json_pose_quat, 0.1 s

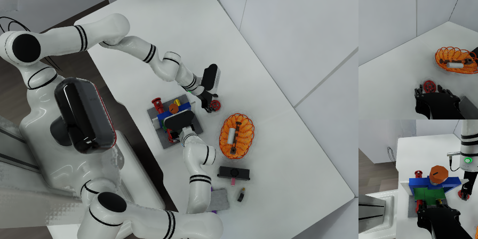R 296 -30 72, 5 50 -87, 99 -11 0, 35. L 466 3 32, 38 -33 -87, -66 -75 0, 53. Camera 144 -314 1347, 13 24 -96, 87 -49 -1
{"right": {"position": [0.296, -0.030, 0.072], "rotation": [0.175, -0.719, -0.645, -0.191], "gripper": 0.035}, "left": {"position": [0.466, 0.003, 0.032], "rotation": [0.091, 0.903, -0.343, 0.243], "gripper": 0.053}}

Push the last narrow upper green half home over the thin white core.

{"right": {"position": [0.296, -0.031, 0.072], "gripper": 0.000}, "left": {"position": [0.469, -0.005, 0.022], "rotation": [0.094, 0.904, -0.341, 0.242], "gripper": 0.055}}
